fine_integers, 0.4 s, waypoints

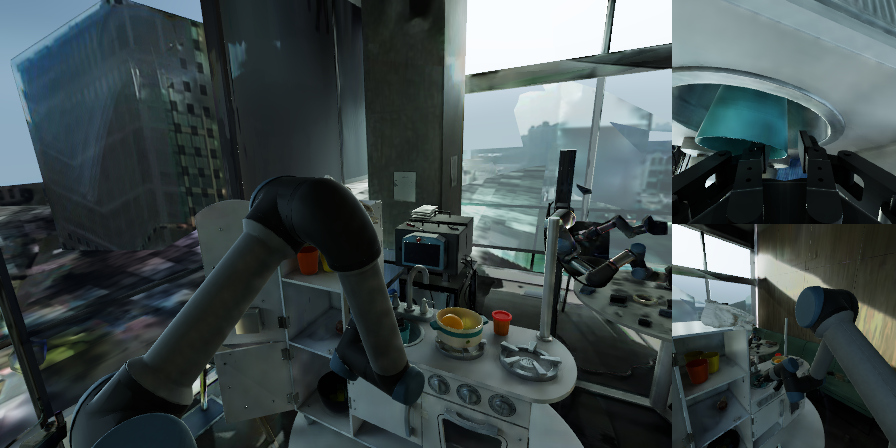R 718 93 18, 74 25 -62, -40 91 -11, 26. Camera -84 -367 585, 77 60 -24, 60 -80 -7
71832,9342,1848,-5226,21853,973,2649

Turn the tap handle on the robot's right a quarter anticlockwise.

71723,9215,4088,-5225,21862,976,2961
